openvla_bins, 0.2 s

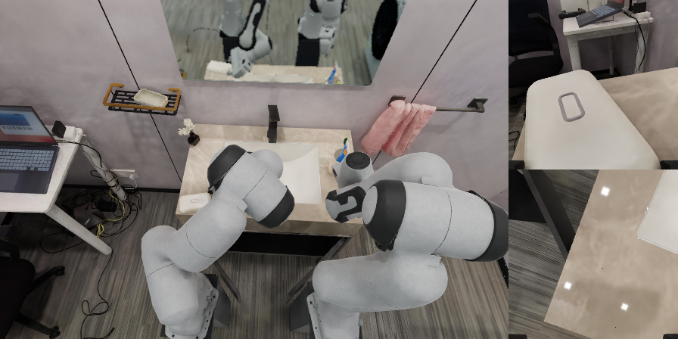R 354 105 1094, 17 47 87, -32 -80 50, 74. L -198 132 1226, -83 20 52, 19 -78 60, 76. Camera 1136, -1 -52 -85

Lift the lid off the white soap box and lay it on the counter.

128 128 128 128 128 128 242 128 128 128 128 128 128 255
